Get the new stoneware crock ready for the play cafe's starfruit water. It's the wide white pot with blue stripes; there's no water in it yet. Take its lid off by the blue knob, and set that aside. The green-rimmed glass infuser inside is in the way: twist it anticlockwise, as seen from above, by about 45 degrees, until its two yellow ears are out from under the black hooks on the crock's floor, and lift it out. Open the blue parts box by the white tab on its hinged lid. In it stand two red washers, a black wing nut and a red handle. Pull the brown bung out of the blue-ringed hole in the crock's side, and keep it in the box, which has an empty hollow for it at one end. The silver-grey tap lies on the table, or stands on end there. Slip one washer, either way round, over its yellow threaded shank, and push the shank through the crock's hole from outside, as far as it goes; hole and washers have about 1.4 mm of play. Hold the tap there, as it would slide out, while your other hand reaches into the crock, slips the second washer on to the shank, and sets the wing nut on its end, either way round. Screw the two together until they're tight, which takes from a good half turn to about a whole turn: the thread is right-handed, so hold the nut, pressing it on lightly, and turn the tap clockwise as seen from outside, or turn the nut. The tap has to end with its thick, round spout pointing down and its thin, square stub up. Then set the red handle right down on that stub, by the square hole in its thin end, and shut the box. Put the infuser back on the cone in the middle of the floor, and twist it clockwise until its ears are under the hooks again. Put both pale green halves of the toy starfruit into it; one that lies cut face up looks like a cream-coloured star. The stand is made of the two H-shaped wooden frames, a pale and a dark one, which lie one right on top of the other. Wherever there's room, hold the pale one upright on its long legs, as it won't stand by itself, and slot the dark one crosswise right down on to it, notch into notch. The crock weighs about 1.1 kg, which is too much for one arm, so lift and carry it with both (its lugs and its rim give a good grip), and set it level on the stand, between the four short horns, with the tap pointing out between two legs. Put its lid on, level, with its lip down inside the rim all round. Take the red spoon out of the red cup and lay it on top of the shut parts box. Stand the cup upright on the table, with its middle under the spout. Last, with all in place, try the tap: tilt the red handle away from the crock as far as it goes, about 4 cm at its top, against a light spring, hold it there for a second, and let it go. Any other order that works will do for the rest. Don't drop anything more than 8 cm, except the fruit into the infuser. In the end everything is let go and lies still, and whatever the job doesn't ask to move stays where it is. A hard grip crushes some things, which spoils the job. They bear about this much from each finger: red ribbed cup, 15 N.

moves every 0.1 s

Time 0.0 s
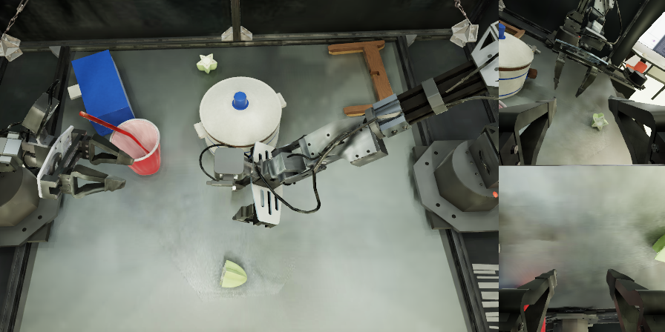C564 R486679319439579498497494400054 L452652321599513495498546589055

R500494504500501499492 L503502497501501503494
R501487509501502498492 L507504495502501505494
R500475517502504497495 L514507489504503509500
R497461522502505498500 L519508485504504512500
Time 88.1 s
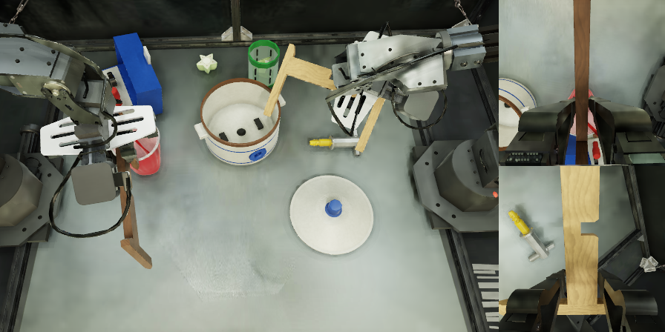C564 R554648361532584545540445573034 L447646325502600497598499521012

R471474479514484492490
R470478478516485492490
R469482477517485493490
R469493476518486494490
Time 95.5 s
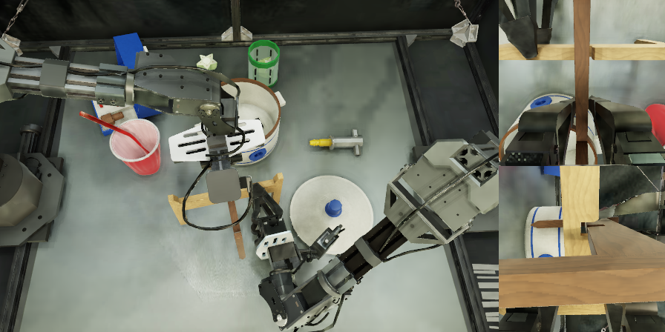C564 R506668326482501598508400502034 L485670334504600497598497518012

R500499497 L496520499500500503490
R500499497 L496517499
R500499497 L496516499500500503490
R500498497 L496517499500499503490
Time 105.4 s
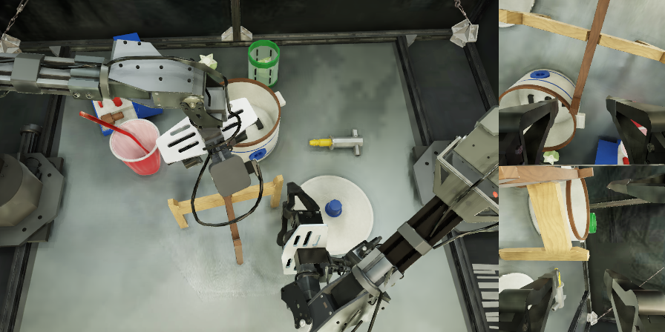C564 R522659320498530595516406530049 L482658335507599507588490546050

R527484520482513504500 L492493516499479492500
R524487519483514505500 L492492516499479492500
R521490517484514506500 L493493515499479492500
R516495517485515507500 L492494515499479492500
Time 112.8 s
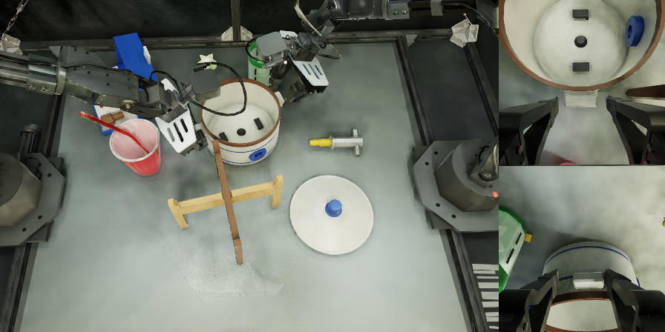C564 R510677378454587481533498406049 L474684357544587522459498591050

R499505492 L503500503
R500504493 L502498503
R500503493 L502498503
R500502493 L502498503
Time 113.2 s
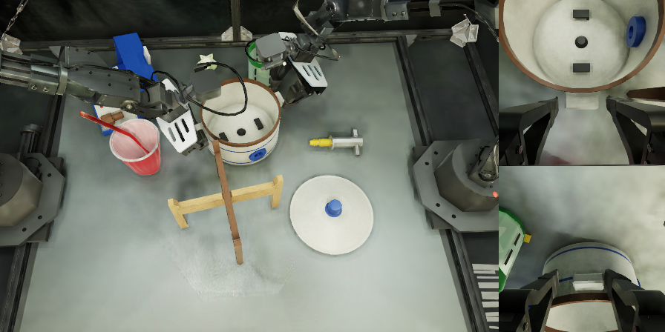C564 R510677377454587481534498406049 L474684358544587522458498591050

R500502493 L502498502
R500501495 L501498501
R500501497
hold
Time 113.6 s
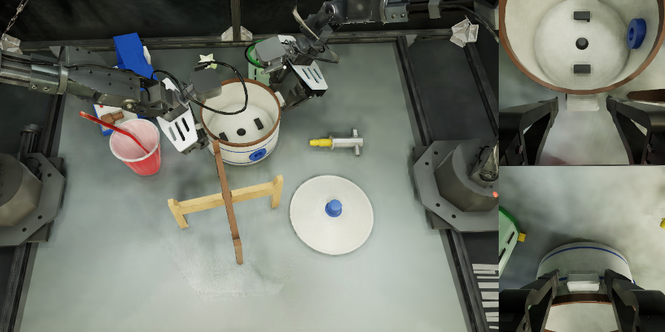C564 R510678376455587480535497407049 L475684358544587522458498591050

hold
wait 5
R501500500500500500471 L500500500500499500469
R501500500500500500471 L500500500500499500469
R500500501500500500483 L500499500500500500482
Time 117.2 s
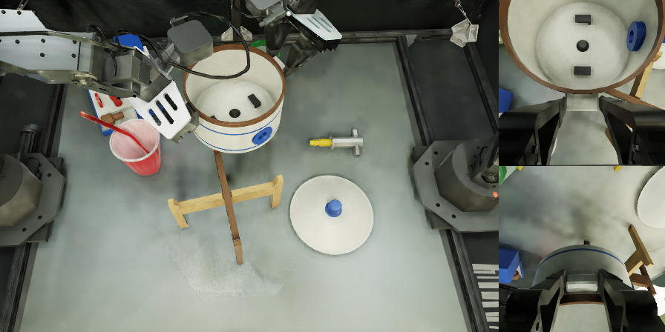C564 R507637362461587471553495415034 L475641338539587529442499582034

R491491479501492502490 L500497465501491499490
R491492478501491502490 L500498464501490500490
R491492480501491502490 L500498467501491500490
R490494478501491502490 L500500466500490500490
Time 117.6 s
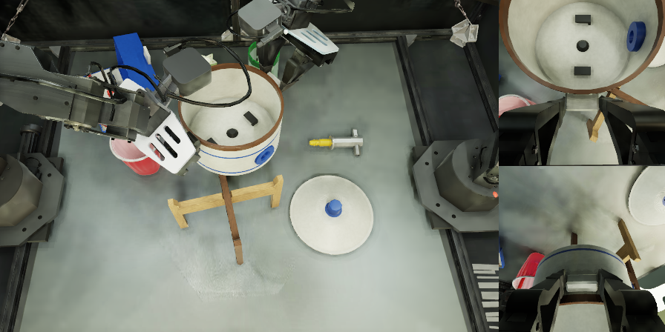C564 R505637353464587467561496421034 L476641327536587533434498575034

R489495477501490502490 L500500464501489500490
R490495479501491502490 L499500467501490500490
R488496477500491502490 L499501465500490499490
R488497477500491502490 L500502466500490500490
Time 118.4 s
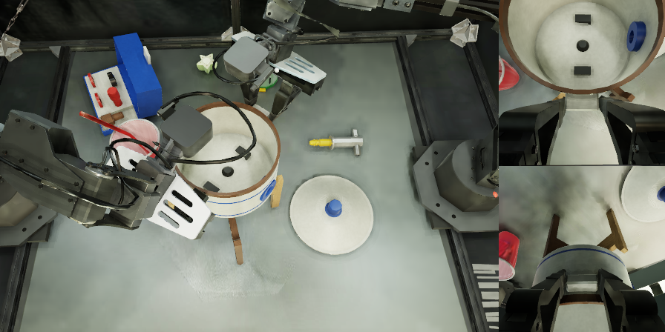C564 R500639338471587461576496435034 L477643306528587540420498560034

R493495490500497502490 L499500485501496500490
R494495492500497502490 L499500487501496500490
R495494494 L498499490
R495493494 L498499491
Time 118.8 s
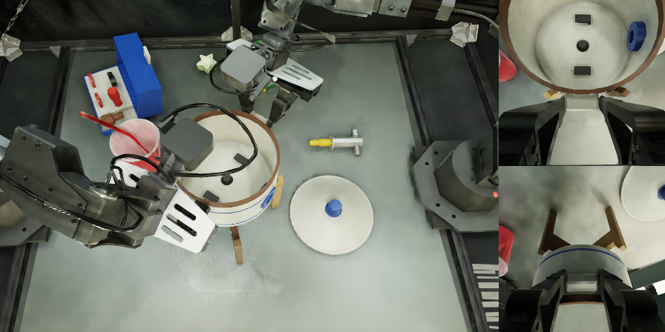C564 R500640335472588460578496438034 L478644303526587541418498557034

R495493494500498502490 L498499490501498500490
R494494493 L499499489501497499490
R495494493500498501490 L498500489501497499490
R496493495 L498499493
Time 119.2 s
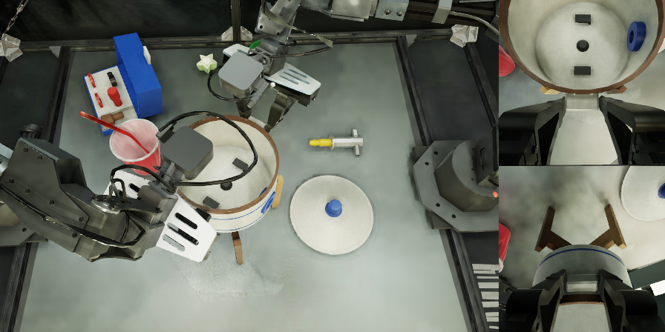C564 R499641333474588460580496440034 L478645300526587542416498555034

R497492497 L498497495
R497492499 L499497497
R497492498 L498498497
R497492498 L498498497
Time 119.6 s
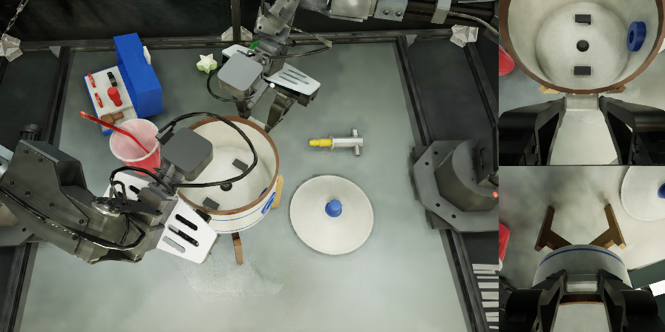C564 R499640333474588460580496440034 L478644300525587542416498554034

R497492499 L498498497
R498494499 L498498497
R498495499 L499499498
R499496499 L500499498
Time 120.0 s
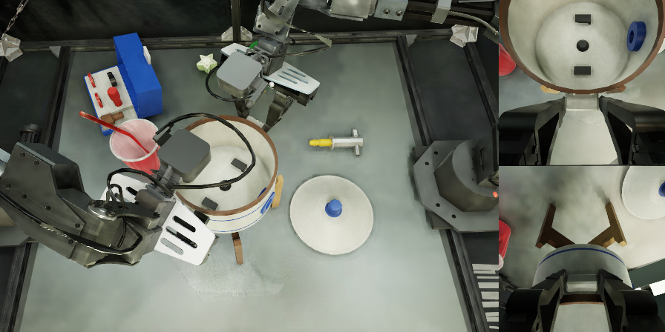C564 R498639333473588460580497440034 L478644299526587543416498554034

R499497500
R500498501
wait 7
R500500500 L500502500
R500502500 L500504500
R500505500 L500508500
R500508500501499500490 L500512500501500500490
R500513501 L500516501
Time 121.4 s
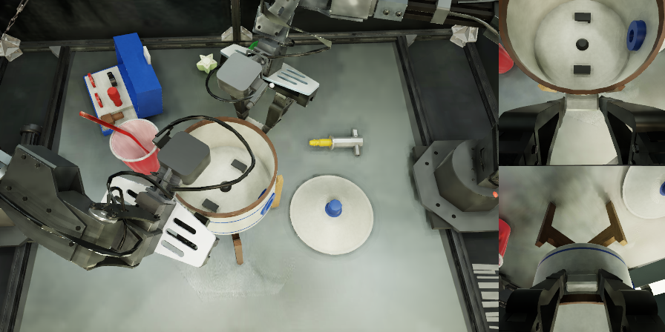C564 R498640332473587459581497441034 L478645299526587542415499553034

R500515501 L500517501502500501490
R501513501 L500514502
R501513501 L499513502
R501513501 L499512502
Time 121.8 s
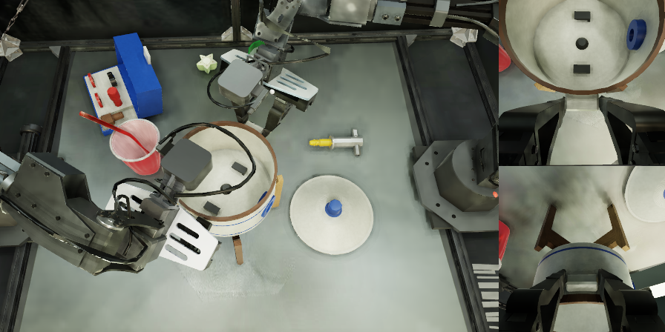C564 R498643332473587460581498442034 L478649299526587543415499553034

R500513501 L499513502
R501514500 L499513502
R500514501 L499513502
R501512501 L499511502
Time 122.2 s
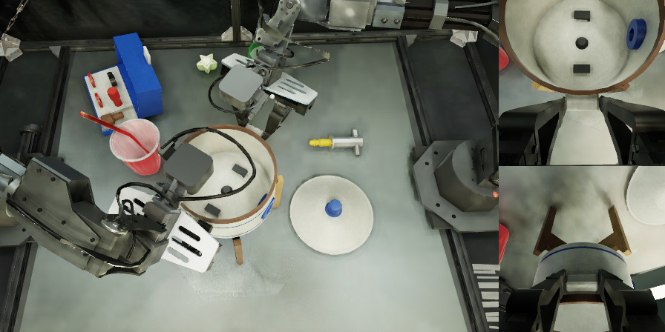C564 R498645332473588460581499442034 L478651299526587543415499553034

R501511501 L499508502
R500510501 L499507502
R500508501 L498506502
R501508500 L498505502
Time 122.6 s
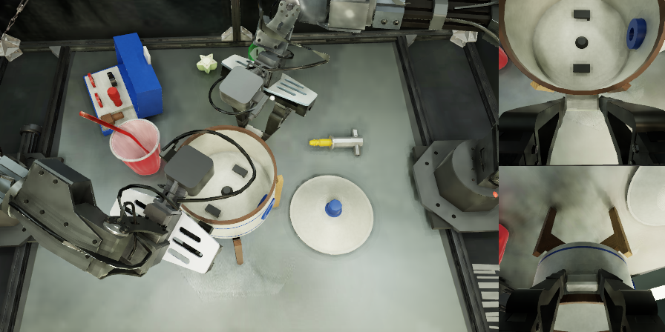C564 R498646332472588460581499442034 L478653299526586543415499553034

R501508500 L499504502
R501508501 L499502502
R501507500 L499502502
R501506500 L500501502
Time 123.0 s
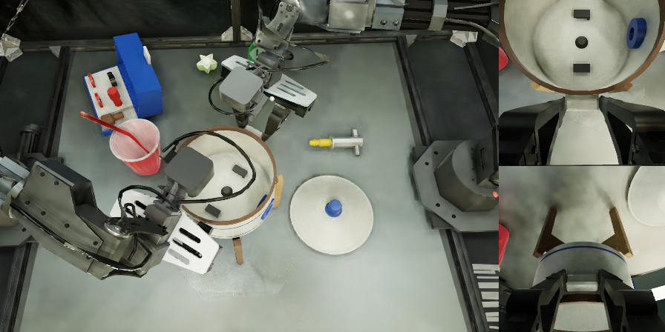C564 R498646333472587460581499441034 L478653299526586544415498553034

R501506500
R501504500
R501503500
R501503500
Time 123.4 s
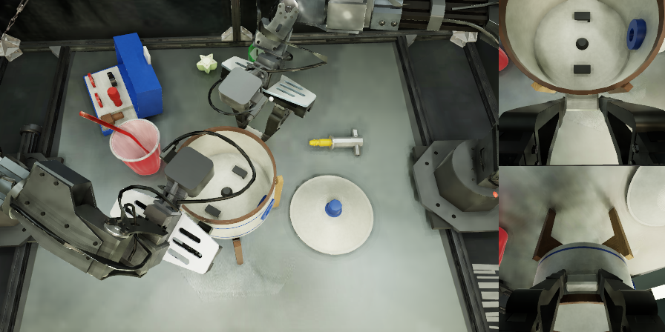C564 R498647333473587460581498441034 L478653299526586544415498553034

R501502499
hold
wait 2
R500501500501500500517
R501501500501500500517
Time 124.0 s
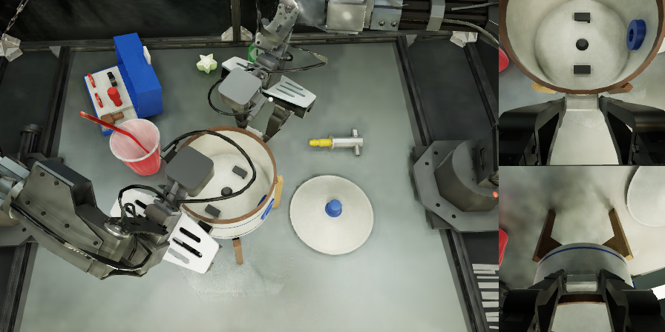C564 R498647333473588460580498440042 L478653299526586544416498553034

R500500500501500500513
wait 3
R500498499
R501494501
R502489504
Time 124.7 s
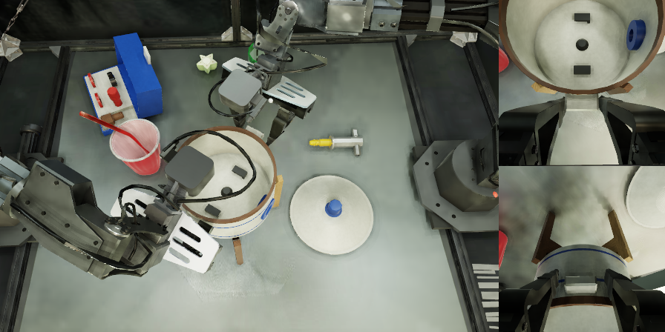C564 R498648333474588461580497441050 L478653299526586544416498553034

R504480508 L499501499500500500517
R506472512 L500501499500500500517
R508470511500502501500 L499495498501500499512
R510472510501504500500 L498488497
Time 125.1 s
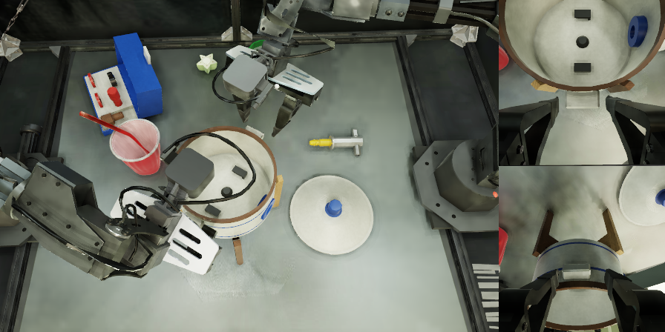C564 R501641334475588460580496441050 L477654299525586544416497554049

R516479498502507498500 L495478493500499499500
R522485488503510497500 L495470489
R527492478503512496500 L496469490499501499500
R529497471503511496500 L497472492
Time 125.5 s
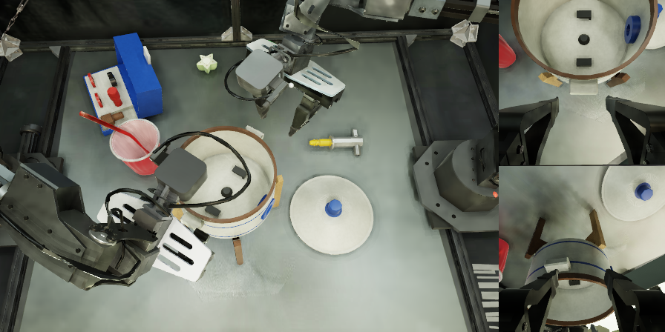C564 R508637331474591466571494430050 L475647296523587544416495554049

R528500471503510496500 L499475495499502499500
R528501472503510497500 L502475499498505500500
R529502472503510497500 L505475502497507501500
R529503472503510498500 L506474504496508501500
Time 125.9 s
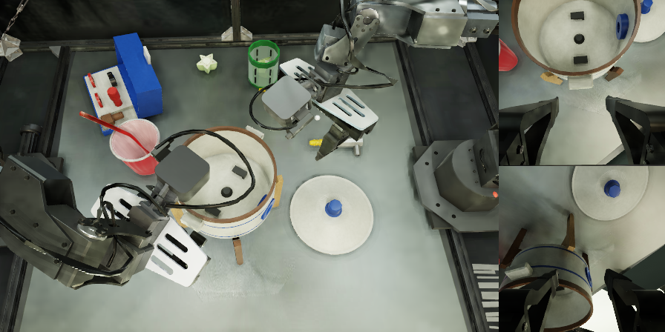C564 R518637321474593473561494421050 L475642294524588541421493561049

R529503471503508499500 L513476513496508502500
R529503471503507500500 L519478520495508502500
R528504472502507500500 L522480523495507503500
R518504482502504500500 L516486517497504501500
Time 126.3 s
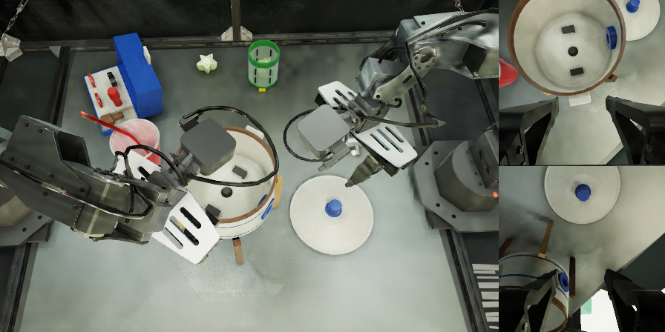C564 R528637311472593478553496415050 L480637299523591534429492570049

R518504483501503501500 L519491520497503501500
R521505480501504502500 L525493524496505501500
R526504472500504503500 L532493531496506501500
R517504480 L523493525497503500500
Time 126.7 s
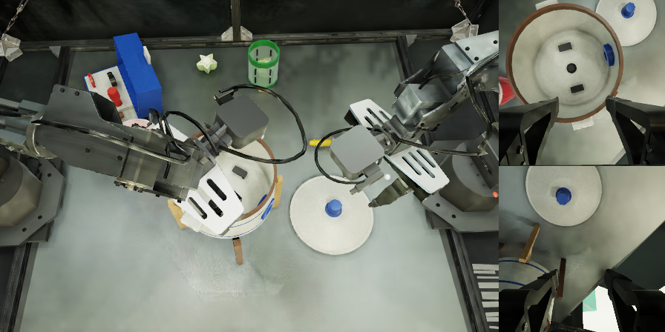C564 R536637303468592479548497413050 L487636306522593529435492575049

R516504484501501501500 L523493524497503499500
R516505484500503501500 L526494525496505499500
R520505478500502502500 L531494531496507498500
R514505483 L524493527497503498500
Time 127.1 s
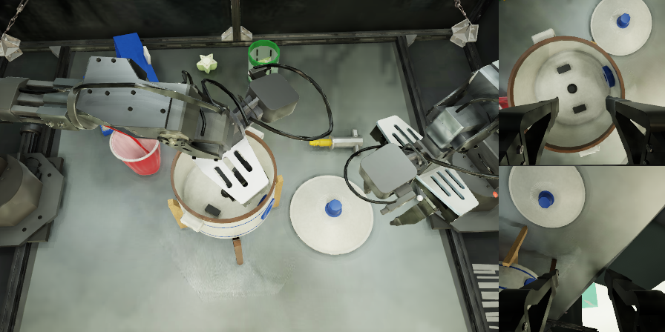C564 R543637297465591479546497411050 L494637315523595523441494581049

R510505489501500501500 L523492525497504497500
R507506493500501501500 L526492526497507496500
R508505491 L530492532497508496500
R505505493 L523492527498504496500
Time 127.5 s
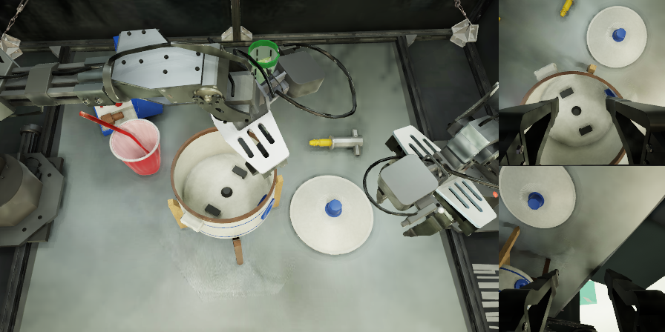C564 R546637293464591478545497411050 L502637323526595518449497586049

R501505497 L522497527498505496500
R498505501 L525500526498508495500
R498505501 L527501529498509495500
R498504501 L526507530499508494500
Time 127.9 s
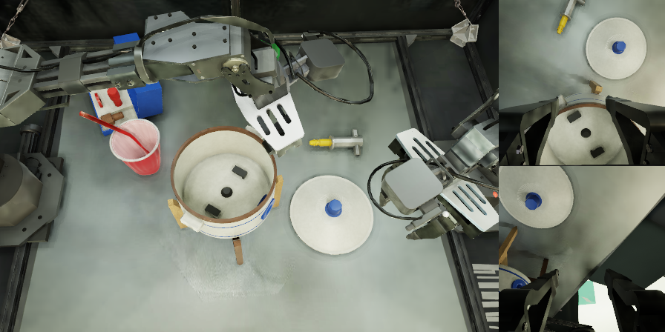C564 R547637293464591478545497411050 L510640331529595513459500591049

R498504501 L524515526499508494500
R498504501 L523519523499509494500
R498503501 L520525520500508495500
R499502501 L518527521500507496500
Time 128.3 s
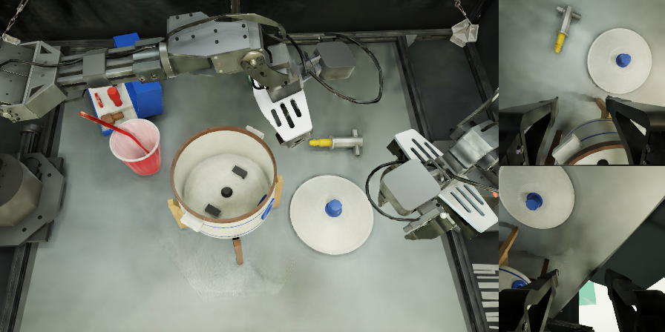C564 R546638293464591479545497411050 L517649338535593509470502595049

L518528520500507495500
L512519515500505496500
L512518515500504496500
L514522517500505495500
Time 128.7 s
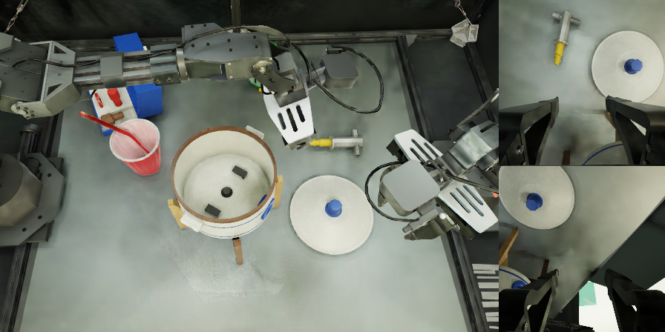C564 R546638293464591479545498411050 L522660343539592506479503598049

L517527520501506494500
L513517517501503495500
L513517517501503495500
L515521516501504494500
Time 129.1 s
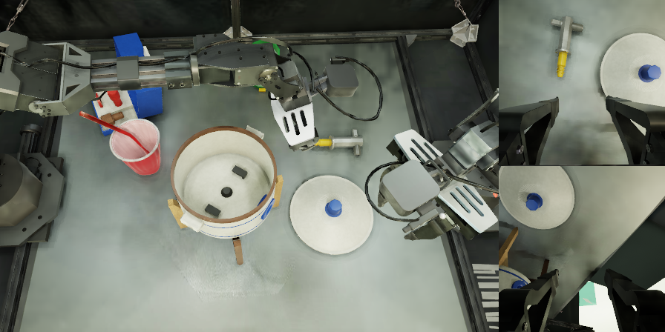C564 R546638293464591479545498411050 L526670347543590504485502599049

L517526520501505493500
L512516517501503494500
L511513517501502495500
L511512514501502495500
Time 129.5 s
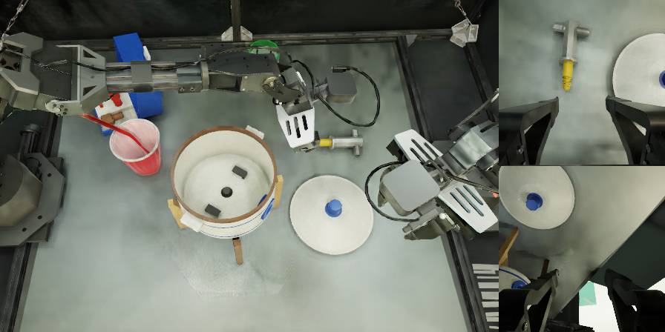C564 R546638293464591479545498411050 L530679352547588503491501600049

L511512513501502495500
L510509513501501495500
L508505512501501495500
L506501510501500496500
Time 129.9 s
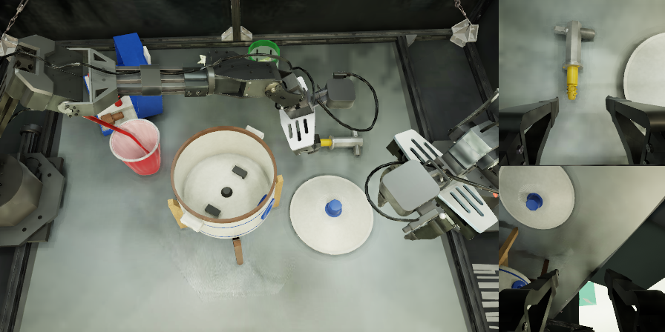C564 R546638293464591479545498411050 L533685355550587503494500600049

L505498509501500497500
L505498508501500497500
L506498508501500496500
L506496509501500496500
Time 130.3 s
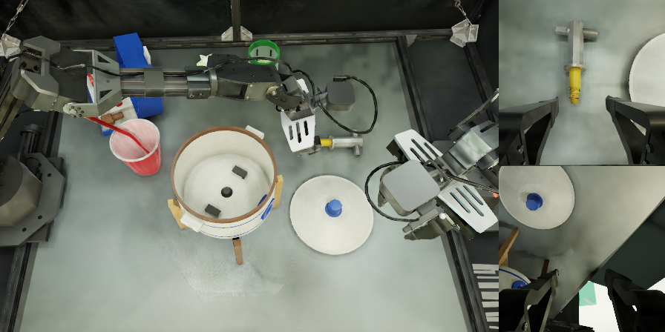C564 R546638293464591479545498411050 L534688356551586503495499600049

L505498509500500497500
L504497509
L504493508500500497500
L505490507501499497500
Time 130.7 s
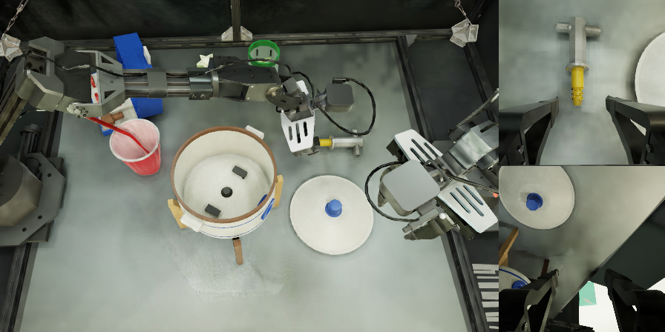C564 R546638293464591479545498411050 L534691357551586503497499600049

L504488505501499497500
L504488505500499497500
L504487504500499497500
L504487504500499497500
L504488505500499497500
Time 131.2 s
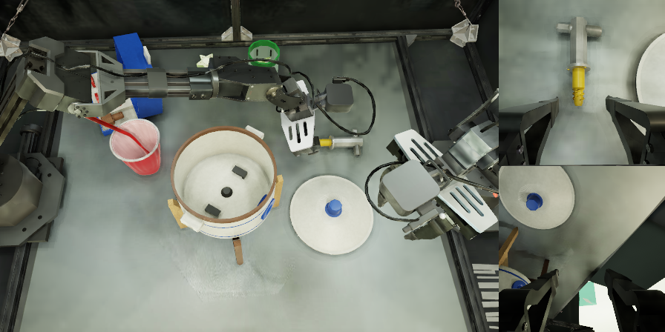C564 R546638293464591479545498411050 L534691357551586503496499600049

L503489504
L503489503
L503489501
L502492500
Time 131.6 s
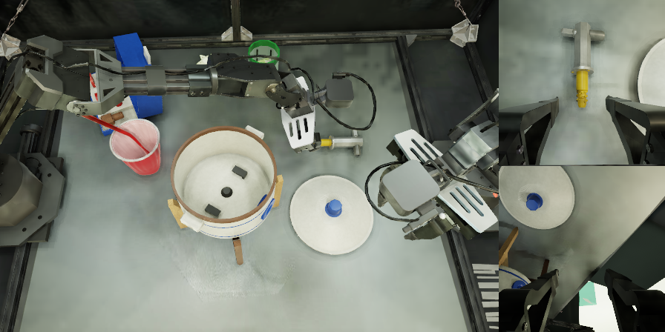C564 R546638293464591479545498411050 L535689358553585503496499600049

L501495500
L500498500
hold
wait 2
L502502500
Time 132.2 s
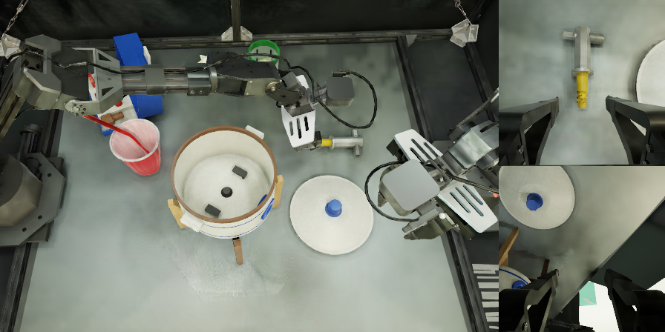C564 R546638293464591479545498411050 L535688358553585503496499600049

L503505500
L507510500
L508518500
L508525499
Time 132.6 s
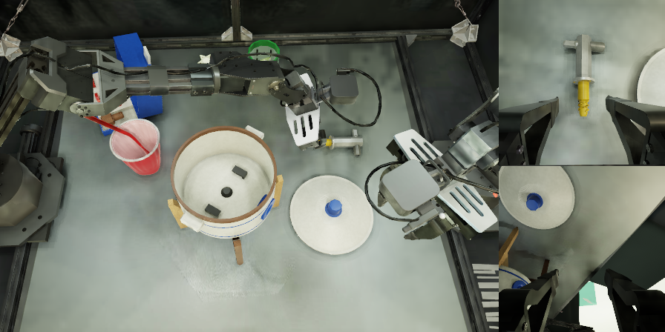C564 R546638293464591479545498411050 L538688359555583504496498600049

L506526498
L504523498
L503522497
L503521497
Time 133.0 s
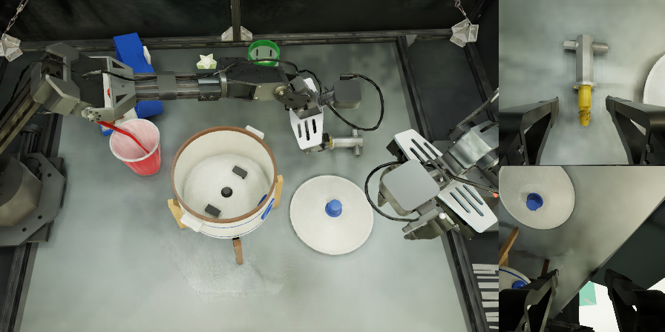C564 R546638293464591479545498411050 L540691359555584504496498600049

L503520497
L503519497
L503517497
L502518497
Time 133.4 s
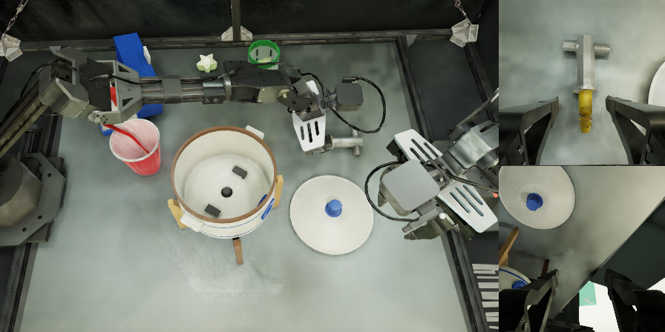C564 R546638293464591479545498411050 L542694360555583504496498600049

L500516496
L499515496
L498514496
L498513496
L498513496
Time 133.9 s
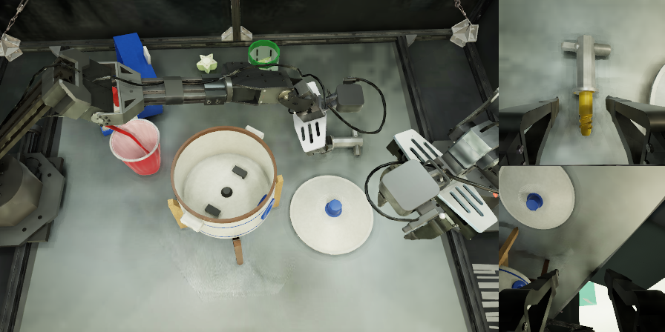C564 R546638293464591479545498411050 L542695360555584504496498600049

L498513496
L499509496
L499505497
L500503497
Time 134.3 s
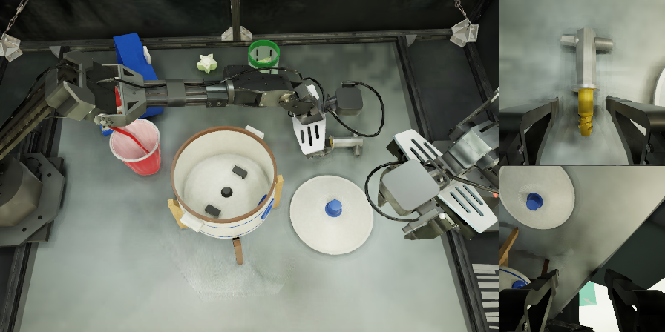C564 R546638293464591479545498411050 L541697359554584504495499600049

L500502499
hold
hold
hold
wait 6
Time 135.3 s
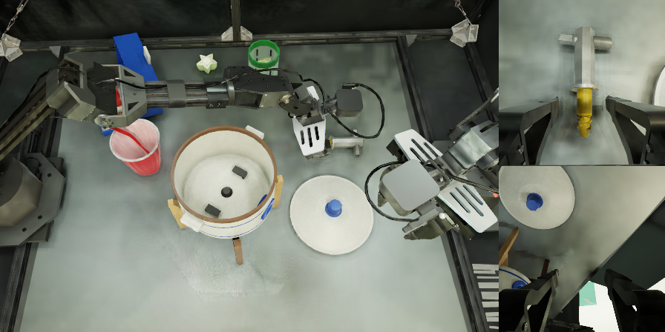C564 R546638293464591479545498411050 L541698359553585503496499600049

L500499500500500499460
L500499500500500500460
L499500499500500500464
L499500499500500500484
